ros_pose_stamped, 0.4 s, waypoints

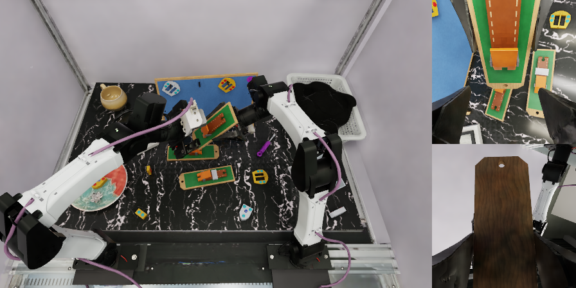R 339 -29 253, -18 87 -47, -90 -34 -27, 68. L 313 36 258, 44 -74 -52, -90 -33 -29, 84. Camera -124 -21 889, 54 -2 -84, 0 -100 2
right_pose: {position: {x: 0.3388, y: -0.0286, z: 0.2527}, orientation: {x: -0.741, y: 0.430, z: 0.346, w: 0.383}}
right_gripper: {position: 0.0680}
left_pose: {position: {x: 0.3131, y: 0.0359, z: 0.2579}, orientation: {x: 0.670, y: -0.556, z: 0.463, w: 0.165}}
left_gripper: {position: 0.0840}

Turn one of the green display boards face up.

right_pose: {position: {x: 0.3386, y: -0.0286, z: 0.2532}, orientation: {x: -0.741, y: 0.429, z: 0.345, w: 0.384}}
right_gripper: {position: 0.0556}
left_pose: {position: {x: 0.3281, y: 0.0134, z: 0.2473}, orientation: {x: 0.661, y: -0.550, z: 0.479, w: 0.177}}
